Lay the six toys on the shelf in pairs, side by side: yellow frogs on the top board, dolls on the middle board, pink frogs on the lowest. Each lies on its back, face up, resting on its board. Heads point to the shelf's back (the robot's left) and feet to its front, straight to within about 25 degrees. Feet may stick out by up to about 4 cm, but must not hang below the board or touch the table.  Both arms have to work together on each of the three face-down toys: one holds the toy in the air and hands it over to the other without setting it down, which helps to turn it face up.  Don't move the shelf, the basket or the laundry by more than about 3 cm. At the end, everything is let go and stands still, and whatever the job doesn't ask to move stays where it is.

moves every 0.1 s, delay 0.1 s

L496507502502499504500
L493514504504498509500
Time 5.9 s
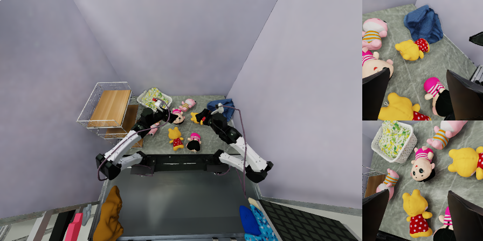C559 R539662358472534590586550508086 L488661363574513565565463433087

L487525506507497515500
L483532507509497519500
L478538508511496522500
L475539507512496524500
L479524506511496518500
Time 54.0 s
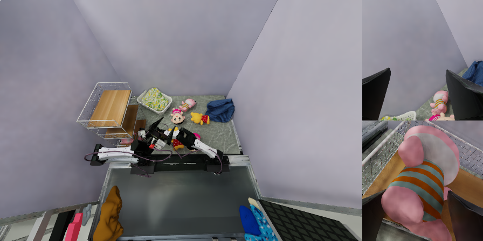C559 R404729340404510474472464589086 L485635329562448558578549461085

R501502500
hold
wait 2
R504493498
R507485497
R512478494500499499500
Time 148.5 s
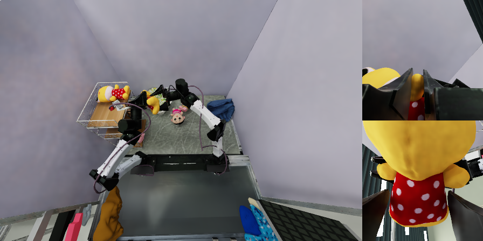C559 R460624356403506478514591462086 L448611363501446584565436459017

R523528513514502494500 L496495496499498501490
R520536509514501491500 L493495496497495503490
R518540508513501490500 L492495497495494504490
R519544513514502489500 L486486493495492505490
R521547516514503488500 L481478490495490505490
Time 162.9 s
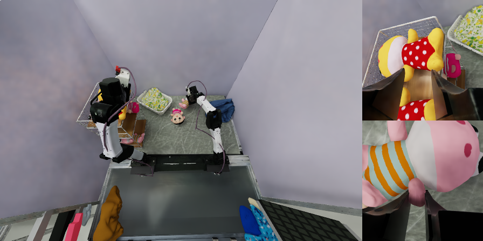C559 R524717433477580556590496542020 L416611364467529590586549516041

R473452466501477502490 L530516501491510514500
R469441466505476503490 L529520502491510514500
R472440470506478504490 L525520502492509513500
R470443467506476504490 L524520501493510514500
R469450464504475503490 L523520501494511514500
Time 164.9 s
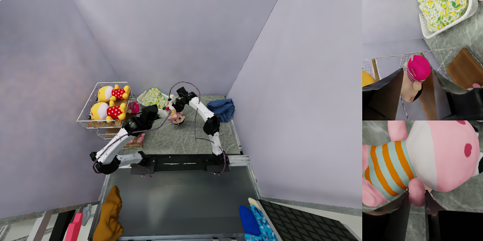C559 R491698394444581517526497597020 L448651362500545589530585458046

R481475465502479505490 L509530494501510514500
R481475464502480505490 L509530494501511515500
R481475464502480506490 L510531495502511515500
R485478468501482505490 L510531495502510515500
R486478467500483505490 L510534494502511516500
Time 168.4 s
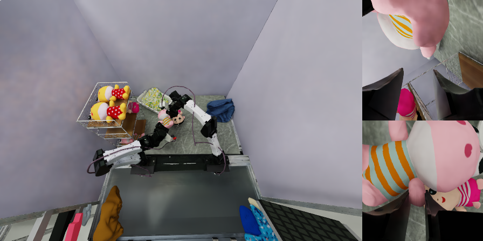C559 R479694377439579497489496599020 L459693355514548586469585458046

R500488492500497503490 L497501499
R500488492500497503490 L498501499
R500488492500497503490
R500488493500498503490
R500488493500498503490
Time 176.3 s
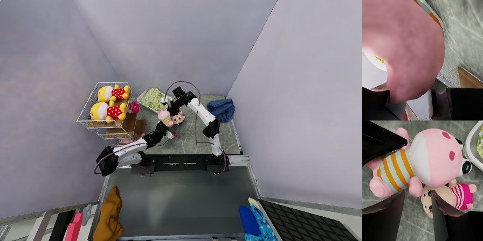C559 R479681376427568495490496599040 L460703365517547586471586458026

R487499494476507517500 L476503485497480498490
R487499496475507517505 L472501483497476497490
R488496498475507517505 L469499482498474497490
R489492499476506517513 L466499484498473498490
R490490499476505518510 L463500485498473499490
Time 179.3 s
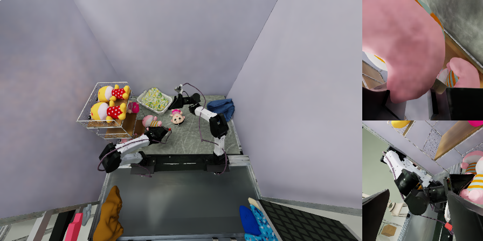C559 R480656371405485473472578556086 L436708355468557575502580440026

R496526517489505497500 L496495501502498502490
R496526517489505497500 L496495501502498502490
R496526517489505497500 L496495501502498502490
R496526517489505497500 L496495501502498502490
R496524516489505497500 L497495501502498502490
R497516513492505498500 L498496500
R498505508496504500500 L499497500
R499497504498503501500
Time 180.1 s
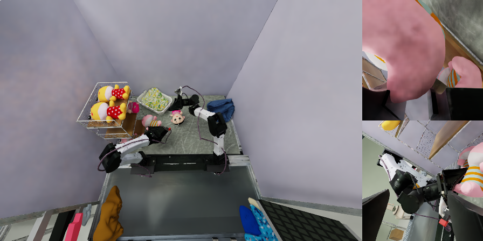C559 R479663374404486477476583549086 L435707355466556576502581441026

R499497503
R499497502
R499498502
R499498502
R499498502
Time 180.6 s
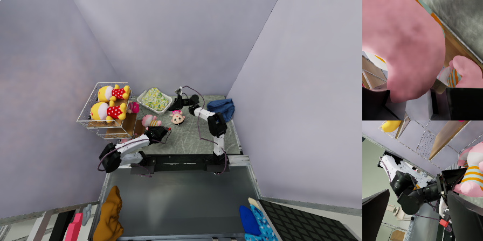C559 R479663374404486477476584549086 L435707355465555576502581442026

R499497502
R499497502
R499498502
R499498501
R499498501
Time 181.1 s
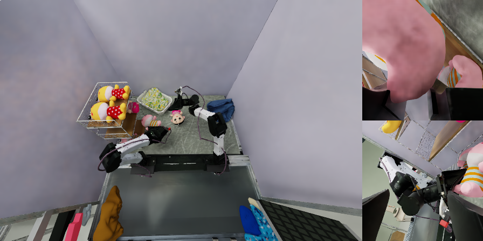C559 R479663375404485478476584549086 L435707355465555575502581441026

R499498501
R500498501 L493502503500497500490
R500498501 L487504506501494500490
R499498501 L476507509500490500490
R499498501 L469510512500487500490
R500498501 L462513512500486500490
R499498501 L460517512498486500490
R499498501 L468518509497490500490
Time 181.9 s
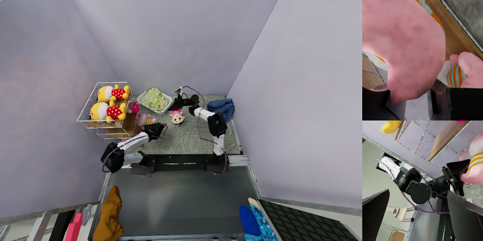C559 R479663375403485478476584548086 L423708358451554568513582444026

R500498501 L470522509496491499490
R500498501 L470525511495492497490
R500498501 L473525510495493496490
R500498501 L473527510494494496490
L479528510495496496490
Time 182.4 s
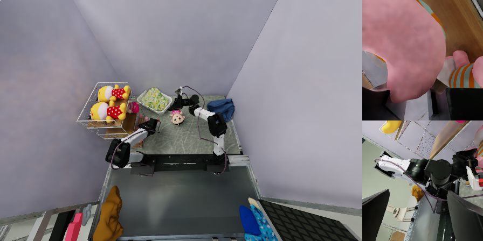C559 R479663375403485478476584548086 L408713361438556555524580446025

L483526510495498496490
L485525508496498496490
L489521507497500496490
L491519507498501496490
L492517506498501496490
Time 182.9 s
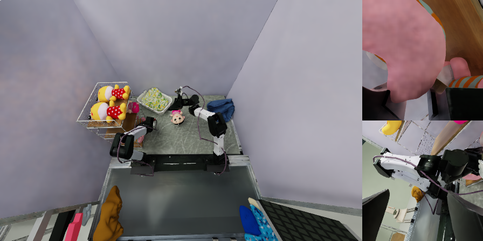C559 R479663375403485479477584548086 L400720363433559545530577444025

L497514505499502497490
L499514503499503497490
L501514502498503497490
L500515500498503497490
L499517498496503497490
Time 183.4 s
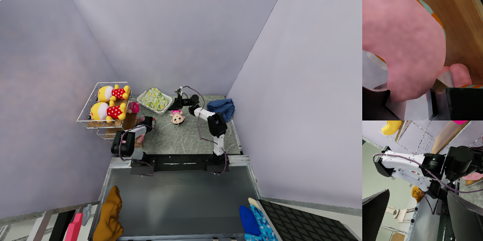C559 R479663375403485479477584548086 L398723364433560544532577444025

L498518497496502497490
L499516497496503497490
L500515497497503497490
L502512497498504497490
L502511497498504497490
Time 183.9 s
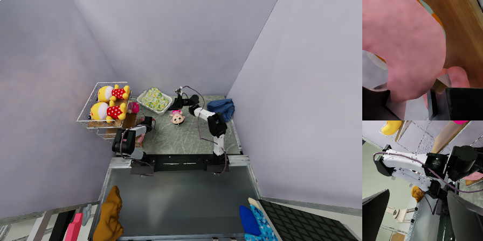C559 R479663375403485479477584548086 L397725364432561542533576443025

L502511497497504498490
L502510497498503498490
L502510497498503497490
L502510497498503497490
L502510497498503498490
R501492503499500498500 L502516497498503498490
R502485507496501497500 L502521497497503498490
R505471511495502496495 L502521497497503497490
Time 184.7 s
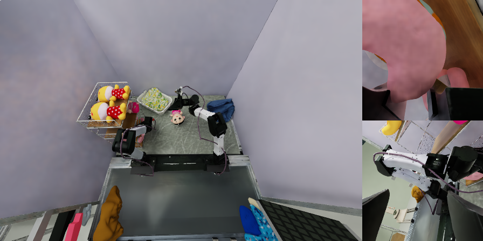C559 R479663375403485480477585547086 L397726365433561542533576443025

R507456514496502496495 L502516497498503497490
R507457509499502498500 L502510498499503497490
R508455507500502498476 L502507498500503497522
R508458505500502498476 L502506497499503497522
R508457508500502498483 L502505497499503497521
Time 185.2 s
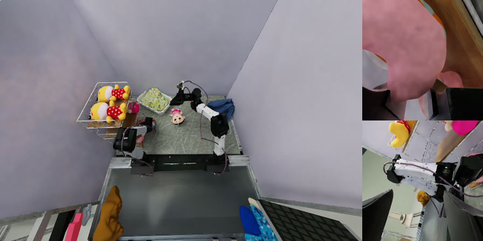C559 R481651380402487484481588544067 L397728365432561542533575443035

R510453508501503498485 L502506496498503497500
R512451506501503499486 L502506496498503497500
R509460503501502499490 L502506496498503497500
R509462501501502499500 L506499489497502498500
R509463501501502499500 L510491483496501498500
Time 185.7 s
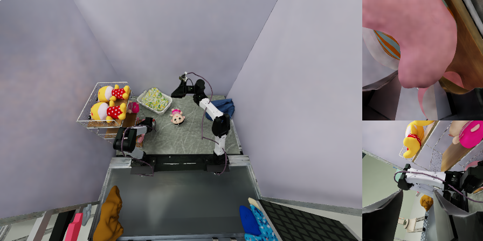C559 R485636385401488488484588545045 L397728364432561542533575443046

R510463500502503499500 L514487479496501498500
R510465500504503500500 L517485478497500498500
R506479500 L523482486500500498500
R502489500 L528477494502499497500
R500496500 L534476503505499496500
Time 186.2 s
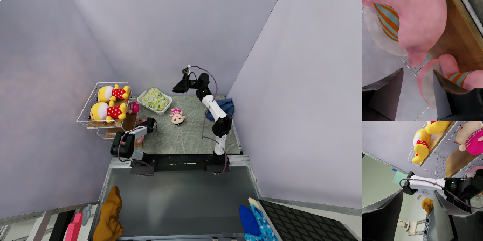C559 R488624385401487491485587548045 L403723360435563542533573441046

R499497500 L535476508507499496500
R499496500 L535479509507499496500
R500496500 L524488504504499498500
R500496500 L525492505503499498500
R499496500 L528493506503499498500
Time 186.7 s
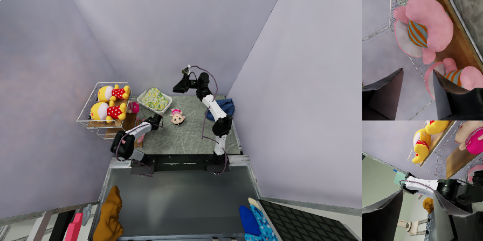C559 R488624385401488491485587546045 L416713366439562550536577448046

R500495500 L536490512504500497500
R499495499 L531491511504500497500
R499495499 L530492510504500497500
R500495499 L531493509504500498500
R500495499 L537492513505501497500
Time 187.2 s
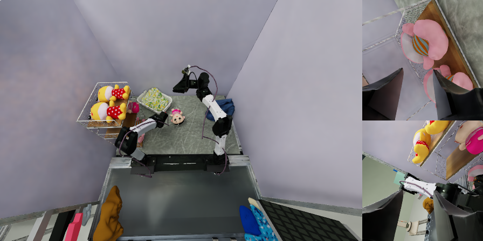C559 R488624385401488491485587546045 L429709371443561555539579452046

R500495499 L531495510504501498500
R500495499 L530495510504500498500
R500495499 L531495511504500498500
R500495499 L538493515505501497500
R499497500 L532495511504501498500
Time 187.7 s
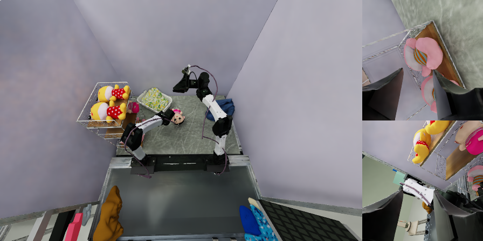C559 R488623385401488491485587548045 L442706378447560560541580457046

L531495511504501498500
R499502501 L532495512504501498500
R499502501 L538495516505501497500
R499502501 L531497512504501497500
R499502501 L531498511504501497500
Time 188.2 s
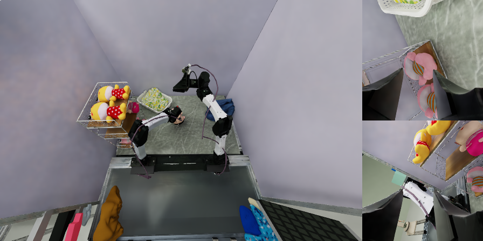C559 R488623385401488491485586549045 L456703385452558566545581461046

R499502501 L531498512504501497500
R499502501 L539496517505501496500
R499502501 L533498513504501497500
R499502501 L532500512504501497500
R499502501 L532501511504501497500
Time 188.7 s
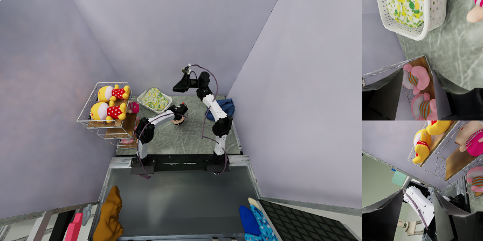C559 R488623385401488491485586549045 L469702392457557570549580466046

R499502501 L539500516505501496500
R499502501 L533501512504501497500
R499502501 L534504511504501497500
R499502501 L534506511505501497500
R499502501 L540505515506501495500
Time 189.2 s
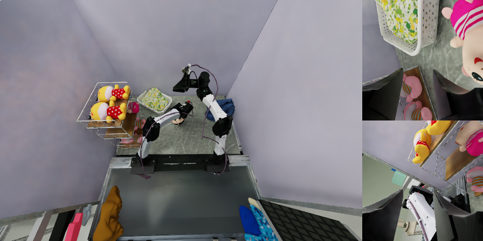C559 R488623385401488491485586549045 L482701398461554574553579470046

R499502501 L533507511505501496500
R499502501 L533512510505500496500
L533517510505500497500
L539520514506500496500
L529519508504500497500
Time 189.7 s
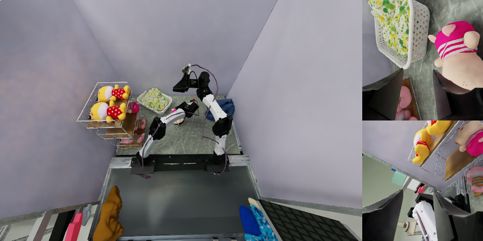C559 R488623385401488491485586549045 L495704405465551578558578475046

L527524507503500498500
L524525506503499498500
L526523508504499497500
L522527504503499499500
L517527500
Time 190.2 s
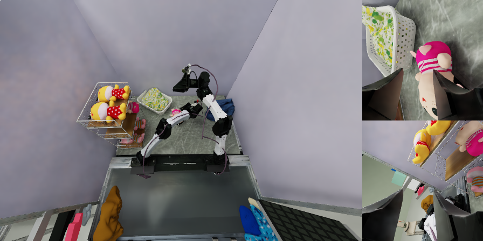C559 R488623385401488491485586549045 L505713409467549581561576479046

L513522500
L511517500
L508511499501500500500
L507510498
L507510497
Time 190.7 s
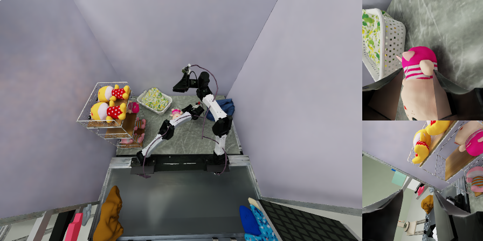C559 R488623385401488491485586549045 L509720411466549581561576480046

L508512497
L508514497
L509515497501500500500
L508512498
L507509498
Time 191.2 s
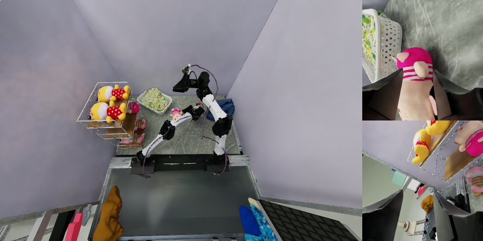C559 R488623385401488491485586549045 L510723411466548581561576480046

L506505497
L505503497
L504503497
L504503497
L504503497
L504503497
L505503497
L499507502501499499500
L494511508501498498500
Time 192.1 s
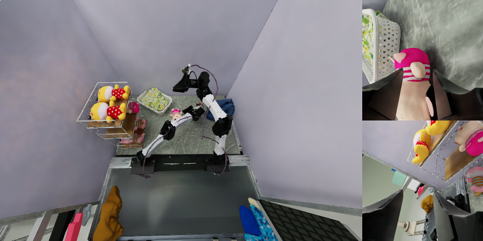C559 R488623385401488491485586549045 L511724411466548581561576480046

L494511508501498498500
L491512507501497498500
L487509509500497498500
L485509509500497498500
L486505509500497498500
